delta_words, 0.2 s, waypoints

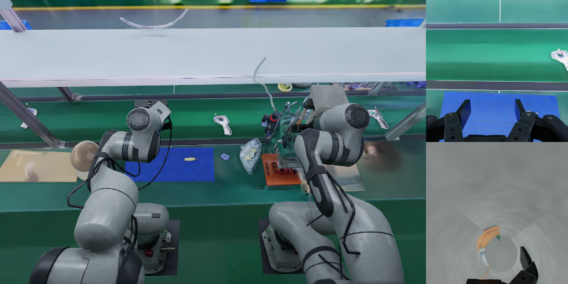R 393 825 547, 1 89 46, 100 -1 0, 88. L -226 897 605, -2 86 51, 100 -1 6, 66. Camera 1215, 1 86 51, 100 -2 0

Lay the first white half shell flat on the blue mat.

L right 24 down 20 away 14 ccw 1 close 1
